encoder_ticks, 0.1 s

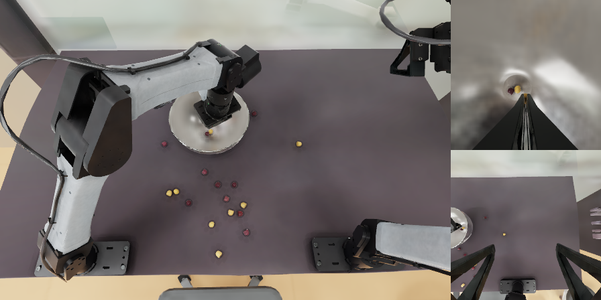R joints -14 78 99 -84 -6 -12, 279 -357 310, 47 0 -88, 0 -100 0, 98. L joints -45 130 109 -66 -11 -76, 343 15 51, 16 11 -98, 52 -85 0, 6. Camera -33 -2 617, 45 -2 -89, -2 -100 1
1894,2934,3176,1093,1976,1916,98,1539,3532,3290,1294,1924,1185,6

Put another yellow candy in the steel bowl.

1894,2934,3176,1093,1976,1916,98,1536,3536,3274,1302,1922,1183,6
